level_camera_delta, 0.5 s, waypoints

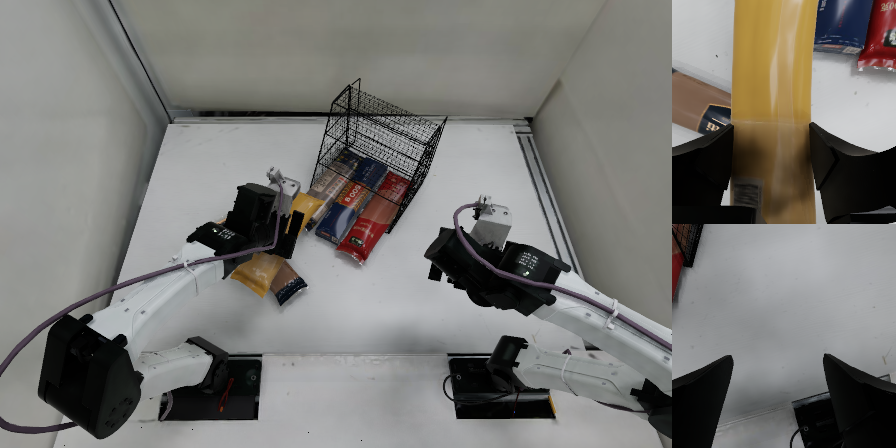R 256 681 291, 19 72 66, 97 -2 -26, 87. L -129 734 391, 25 74 62, 92 3 -40, 65. Camera 854, 0 87 50, 100 0 0

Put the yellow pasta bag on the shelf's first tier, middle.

R501497501502500501501 L540471514512516492459
